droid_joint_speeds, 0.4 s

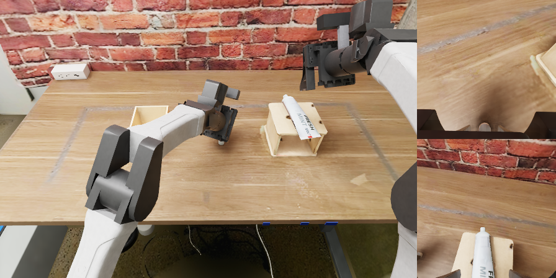R joints -3 120 122 -41 -11 -9, 556 -255 235, 78 15 -61, 20 -98 1, 67. L joints -25 144 122 -22 1 -1, 569 -16 33, 64 -32 -70, -42 -91 2, 38. Camera 2 17 608, 70 1 -72, 1 -100 0

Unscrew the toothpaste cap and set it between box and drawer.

[0.00, 0.01, 0.03, -0.03, 0.00, 0.00, 0.10, -0.01, -0.57, -0.15, -0.56, 0.00, 0.00, 0.48]
